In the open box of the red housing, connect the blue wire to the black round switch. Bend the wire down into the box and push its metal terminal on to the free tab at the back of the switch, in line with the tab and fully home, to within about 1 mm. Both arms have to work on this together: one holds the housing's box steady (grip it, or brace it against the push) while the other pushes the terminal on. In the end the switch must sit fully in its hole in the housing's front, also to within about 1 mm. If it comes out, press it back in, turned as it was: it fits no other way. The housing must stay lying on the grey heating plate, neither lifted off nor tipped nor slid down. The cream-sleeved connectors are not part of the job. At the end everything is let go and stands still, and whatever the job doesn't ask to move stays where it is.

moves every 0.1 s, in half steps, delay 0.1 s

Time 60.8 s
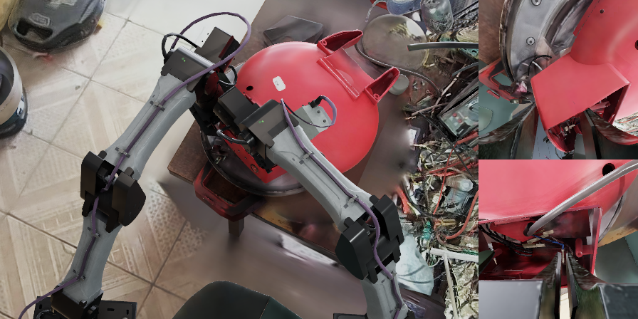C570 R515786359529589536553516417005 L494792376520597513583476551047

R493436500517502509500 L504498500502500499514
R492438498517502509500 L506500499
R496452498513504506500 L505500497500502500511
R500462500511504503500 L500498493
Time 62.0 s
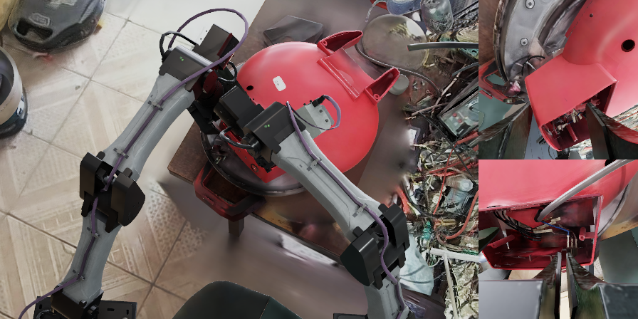C570 R513781358525588540553522418005 L495788378522596516580473553061

R503472505510504501500 L470450474497510502500
R502470503510504501500 L475456473498510501500
R502472503510504501500 L476460472499512503500
R504474502508504502500 L476470468499514503500
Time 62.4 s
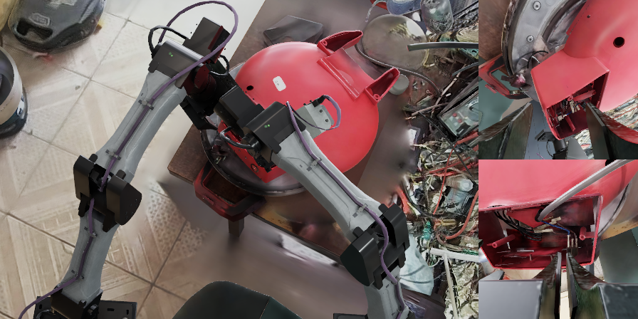C570 R513780359525588540552523418005 L492783379522596518578471555061

R505476504507504500500 L476476468498514504500
R505478504507504500500 L475482471498514504500
R505478504507504500500 L480488475498514504500
R505480504507504500500 L482496474496516505500
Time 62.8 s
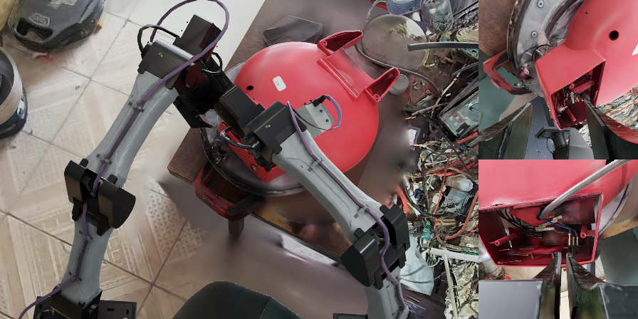C570 R513780358525588541552523418005 L489778378523595520578469555061

R505480504507504500500 L482496474497516502500
R505480504507504500500 L480496475497516502500
R505480504507504500500 L484494474497516502500
R505480504506504499500 L496492481500516500500
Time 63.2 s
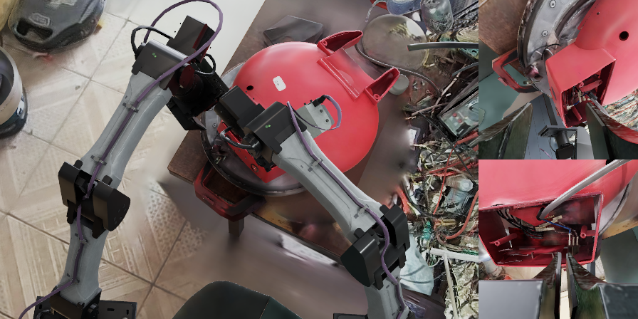C570 R513780358525588541552523418005 L486778377522596519578471556061

R505482504506504499500 L500496481498516501500
R505486504506502499500 L502500480498516501500
R505494501 L503498482498516501500
R505496501 L503498482498516501500
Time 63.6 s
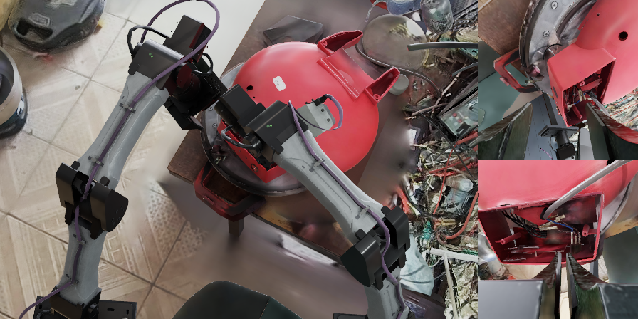C570 R513778359524588542551525418005 L485778376522596519578471556061

R505496501 L504498484498516501500
R505500501 L504498484498516501500
R504500502 L504498484498516501500
R504500502 L504498484498516501500
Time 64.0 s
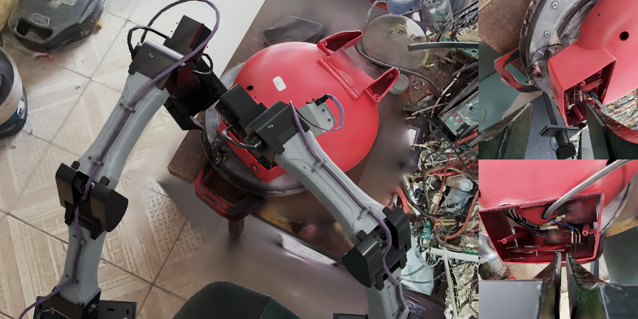C570 R513777359524587542551526418005 L485778376522596519578471556061

R504502502 L504498484498516501500
R504502502 L504498484498514501500
R504502502 L503496486499512498500
R504502502 L502496492499508498500
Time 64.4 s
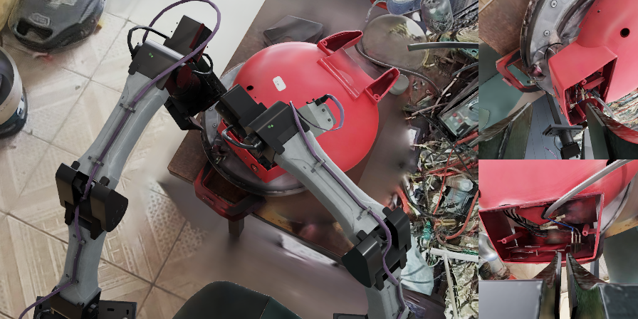C570 R513777359524587542551526418005 L485778376523596519580471552061

R504502502 L502496492
L502496492
L502498492
L500498493
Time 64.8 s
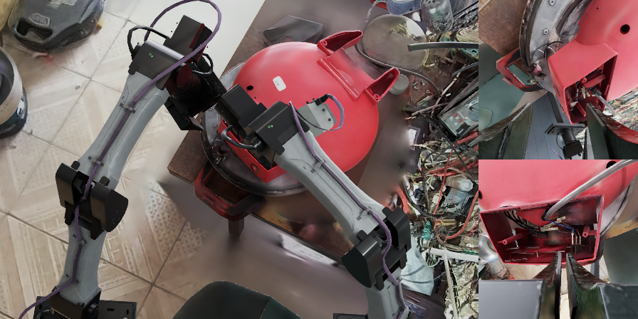C570 R514777359525587543551526418005 L485778376523595518581470551061

L500498493
L500498493
L502498492
L502498492
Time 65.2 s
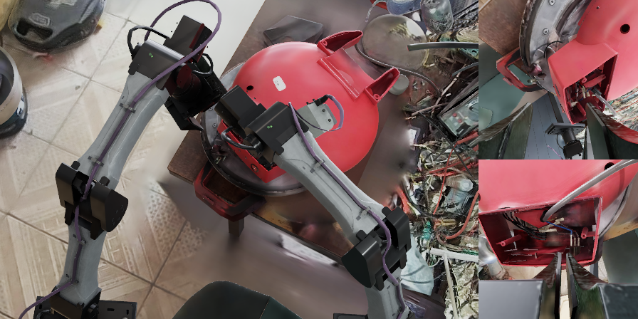C570 R514778359526587543551525418005 L485778376523595518581470551061

L500498493
L500498493
L500498493
L502498492
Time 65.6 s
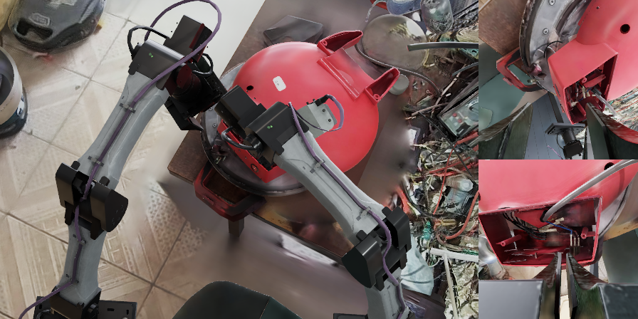C570 R514778359526587543551525418005 L485778376523595518581470551061

L502498492
L500498493
L500498493
L500498493
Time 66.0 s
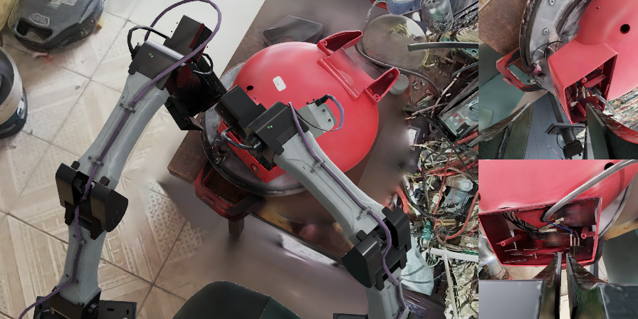C570 R514778359526587543551525418005 L485778376523595518581470551061

L502498492
L500498493
L500498493
L500498493
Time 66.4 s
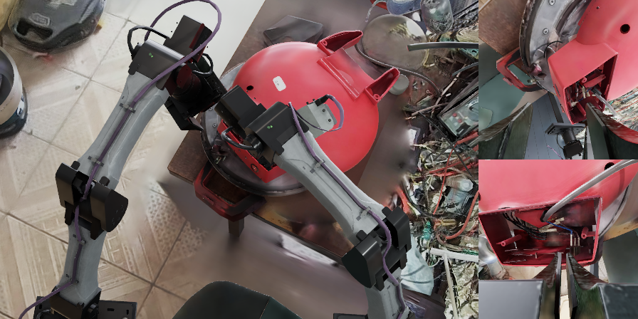C570 R514778359526587543551526418005 L485778376523595518581470551061

L502498492
L502498492
done
